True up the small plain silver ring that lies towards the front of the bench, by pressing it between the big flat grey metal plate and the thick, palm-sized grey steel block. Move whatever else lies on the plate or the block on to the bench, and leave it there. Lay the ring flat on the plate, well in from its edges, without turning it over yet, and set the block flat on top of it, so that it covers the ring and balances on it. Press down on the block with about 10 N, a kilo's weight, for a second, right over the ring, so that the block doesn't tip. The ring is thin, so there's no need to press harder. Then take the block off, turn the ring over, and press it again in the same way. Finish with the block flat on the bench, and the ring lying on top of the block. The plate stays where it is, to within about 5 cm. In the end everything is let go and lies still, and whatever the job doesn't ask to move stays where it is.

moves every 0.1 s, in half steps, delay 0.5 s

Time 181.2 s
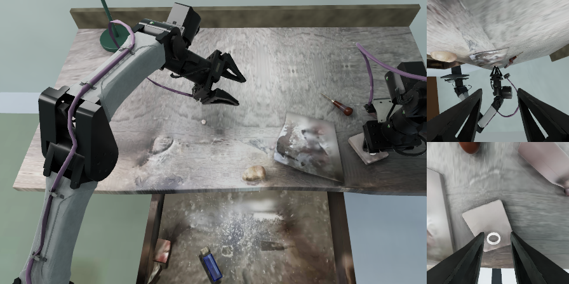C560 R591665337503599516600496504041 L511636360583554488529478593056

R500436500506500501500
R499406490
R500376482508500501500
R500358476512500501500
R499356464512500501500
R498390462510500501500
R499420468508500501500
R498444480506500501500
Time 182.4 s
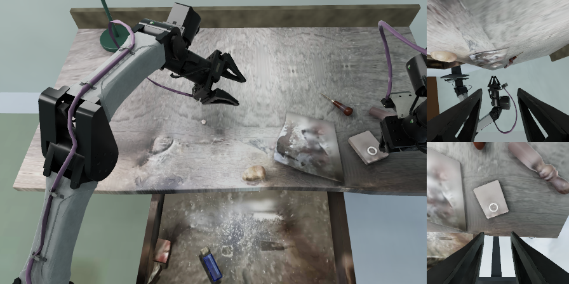C560 R592649328504599513600496504041 L511636360583554488529478593056

R496454496512500503500
R496460500510500503500
R494464505510500503500
R495464507512500503500
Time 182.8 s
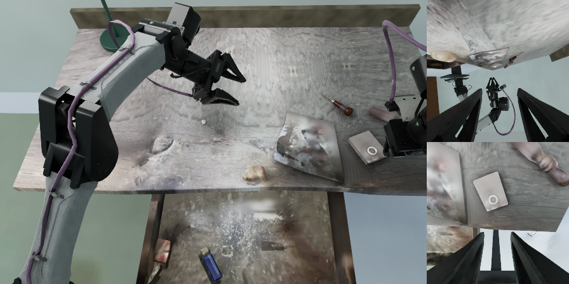C560 R592646323504599511600496504041 L511636360583554488529478593056

R495464509512500503500
R495464509512500503500
R495464509512500503500
R495464509512500503500
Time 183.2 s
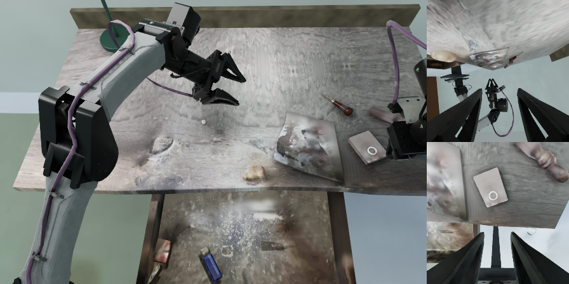C560 R592645321504599511600496504041 L511636360583554488529478593056

R495464509512500503500
R495466509512500503500
R495474509508500503500
R495486509
R495492509
R495492509
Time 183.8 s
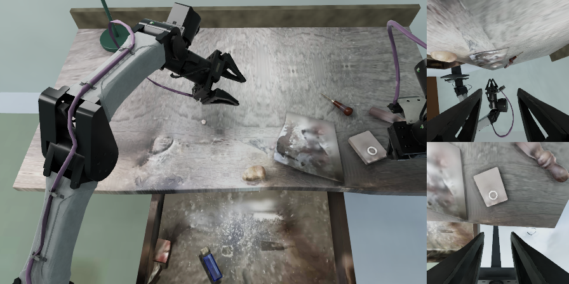C560 R592645321504599511600496504041 L511636360583554488529478593056

R495492511
R495492511
R495492511
R495492511
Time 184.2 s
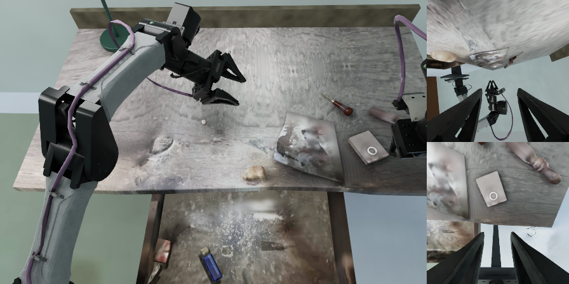C560 R592641321504599514600496504041 L511636360583554488529478593056

R495492511
R495492511
R497494508
R498498504
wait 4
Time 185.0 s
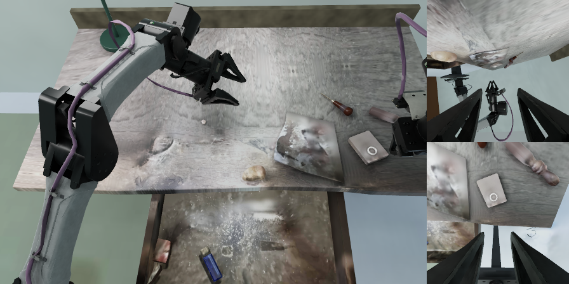C560 R592640322504599515600496504041 L511636360583554488529478593056

hold
hold
hold
hold
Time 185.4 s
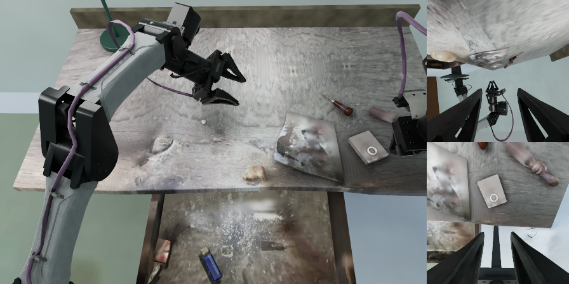C560 R592640322503599516600496504041 L511636360583554488529478593056

hold
hold
hold
hold
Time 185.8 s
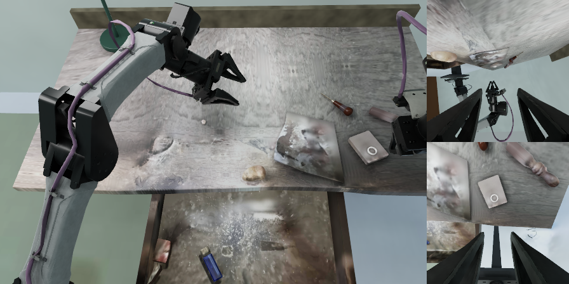C560 R592640322503599516600496504041 L511636360583554488529478593056

done
